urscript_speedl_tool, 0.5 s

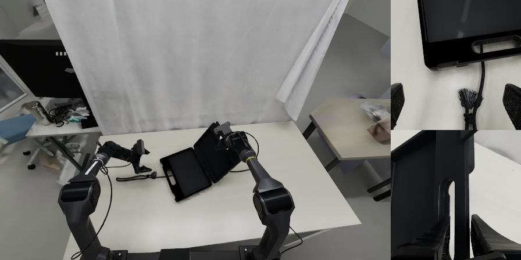R 173 729 558, -2 80 60, 87 -28 40, 20. L -239 817 486, 61 77 20, 25 4 -97, 99. Camera 939, 1 76 66, 100 -1 0

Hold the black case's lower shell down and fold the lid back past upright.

speedl(in_tool([-0.007, 0.013, 0.006, 0.00, 0.00, 0.00]), a=5) # right
rq_move(154) # right
speedl(in_tool([0.000, 0.000, 0.000, 0.00, 0.00, 0.00]), a=5) # left
rq_move(0) # left
